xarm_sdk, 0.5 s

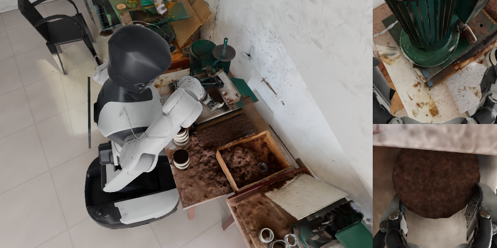R 415 85 278, 59 17 -79, 27 -96 0, 83. L 255 440 306, 74 -33 -58, -40 -91 -1, 120. Camera 111 -649 1317, 11 51 -85, 98 -21 -1
right.set_servo_cartesian([415.2, 84.7, 278.4, -179.7, -38.1, 15.2])
right.set_gripper_position(586)
left.set_servo_cartesian([255.1, 439.9, 306.1, -179.4, -54.2, -24.3])
left.set_gripper_position(850)

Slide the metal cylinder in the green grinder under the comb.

right.set_servo_cartesian([435.3, 85.4, 277.6, -180.0, -38.2, 12.1])
right.set_gripper_position(299)
